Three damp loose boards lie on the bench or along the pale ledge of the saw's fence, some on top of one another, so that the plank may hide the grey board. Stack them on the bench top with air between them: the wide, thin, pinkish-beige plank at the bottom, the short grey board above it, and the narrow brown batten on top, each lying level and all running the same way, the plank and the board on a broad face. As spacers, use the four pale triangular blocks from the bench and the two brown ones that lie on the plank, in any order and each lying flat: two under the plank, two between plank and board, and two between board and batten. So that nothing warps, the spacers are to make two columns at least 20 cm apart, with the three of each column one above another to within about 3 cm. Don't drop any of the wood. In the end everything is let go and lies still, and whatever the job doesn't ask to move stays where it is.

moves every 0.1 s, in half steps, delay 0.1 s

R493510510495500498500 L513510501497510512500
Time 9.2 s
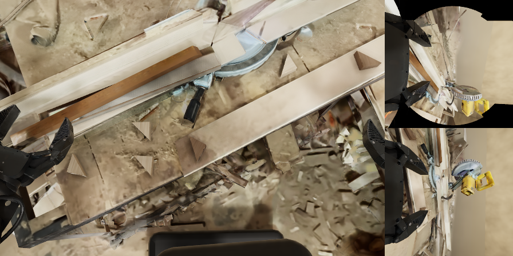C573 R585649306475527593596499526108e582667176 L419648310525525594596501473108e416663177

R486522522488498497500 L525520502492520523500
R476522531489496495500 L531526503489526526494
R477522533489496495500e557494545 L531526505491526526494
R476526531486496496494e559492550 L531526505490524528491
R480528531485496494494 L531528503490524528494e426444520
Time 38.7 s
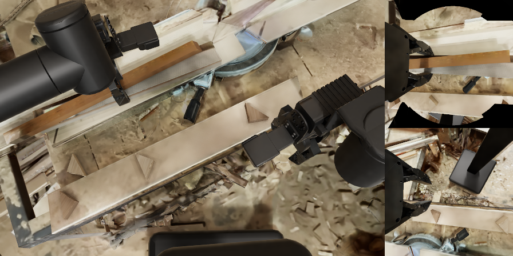C573 R540678294499600501452499588056e616605260 L444685332500600499537500407057e402603274

hold
L520500485
L541502468
L557506455498500499490
L556506457
L555504459501498498490
L550498465
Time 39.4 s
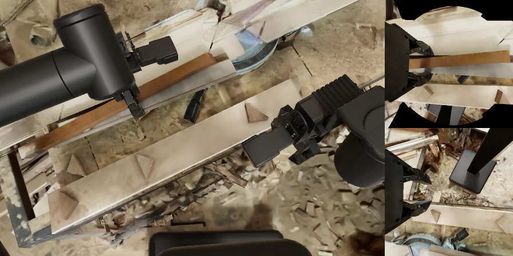C573 R540678294499600501452499588056e616605260 L455687323500600499538499407057e406604276

L548498465
L550502461500498500490
L547504462
L548504460497496501490e531476514
L551508459e532460512
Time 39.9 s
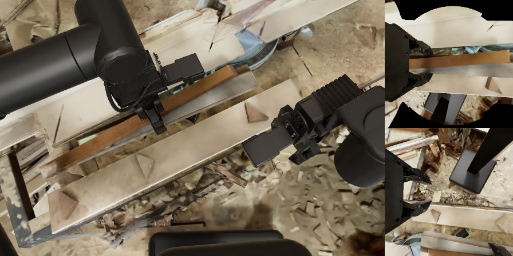C573 R540678294500600501452499588056e616605260 L468687312500600500539500408057e413599280

L546506466
L542510464
L547512457500498500490
L542520459e533470506
L535528465499496502490e534474506
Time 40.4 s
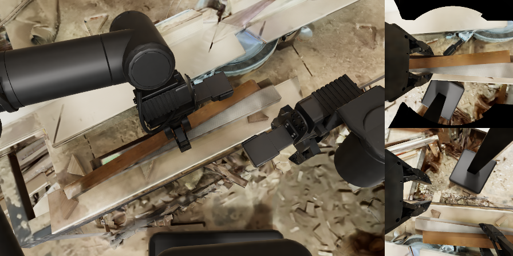C573 R540678294500600501452499588056e616605260 L481689303500600500542500409057e420593283

L515532480
L501536492
L497524497498500499524
L500510496498500499524
L499502497500500500521
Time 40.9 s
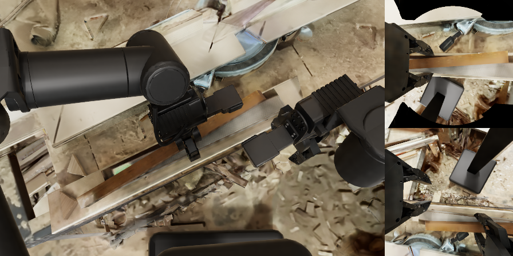C573 R540678294500600501452499588056e616605260 L485695299500600500542500409065e425592284

L497504497500500500508
L498504495
L497504497
L497504497
hold
L499472497497506501500
L501442498500512500500
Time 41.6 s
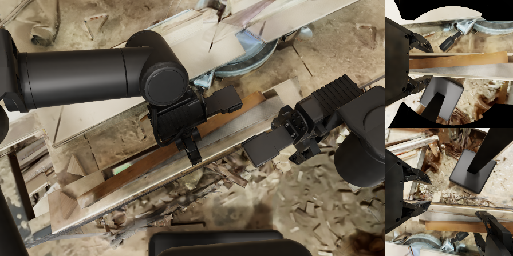C573 R540678294500600501452499588056e616605260 L484695299500600499542499409079e424591284

L503430508503520499500
L498440504501528498500e499454488
L479456497501532498500e481464483
L459464495504536502500
L445478487502534501500
